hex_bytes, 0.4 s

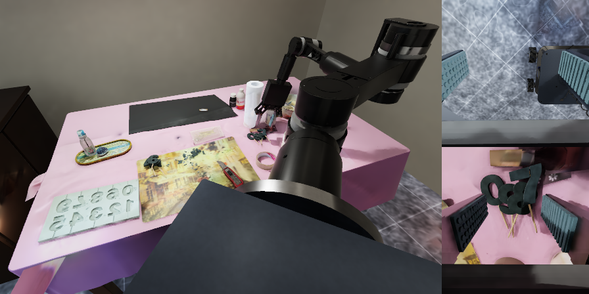R 199 559 816, -19 98 2, 98 18 8, 56. L -472 461 -313, 0 100 -1, 43 1 90, 84. Base. Head -65 40. Camera 642, 0 65 76, 100 1 0

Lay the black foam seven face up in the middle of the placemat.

81584D7F180080080050B800800800800800800000800800800800800
